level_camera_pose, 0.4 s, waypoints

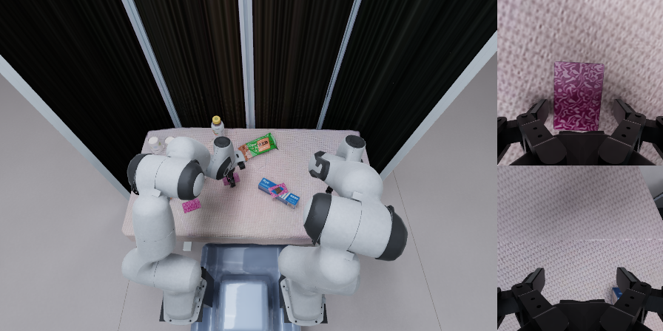R 356 1106 555, 0 100 -1, -53 -1 -85, 85. L -125 1245 662, 1 100 -1, 37 -1 -93, 77. Camera 1256, -2 86 51, 100 2 0
R589777389500600499447499415085 L469811415501600499537499407077

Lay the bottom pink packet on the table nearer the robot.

R589777389500600498447499415085 L469810416500600501538500408077
